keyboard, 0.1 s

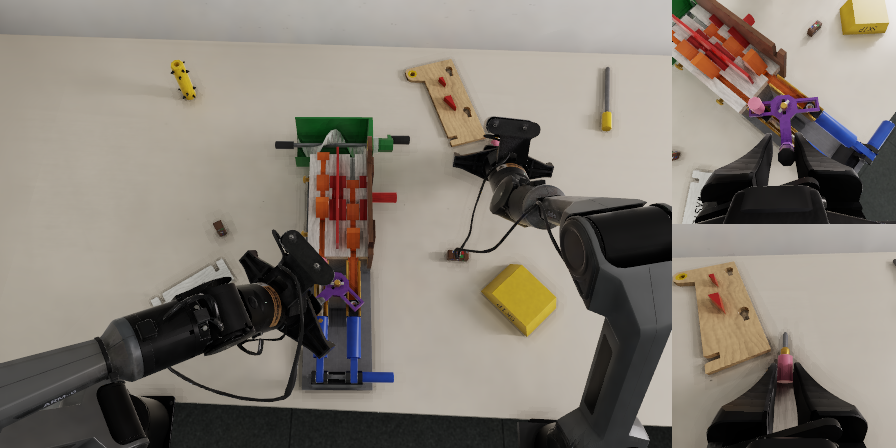R 282 824 479, 12 64 76, 99 0 -16, 15. L -42 701 179, 36 88 32, 65 1 -76, 21. Camera 840, -1 93 38, 100 1 0

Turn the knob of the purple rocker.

R> x13 L> x1
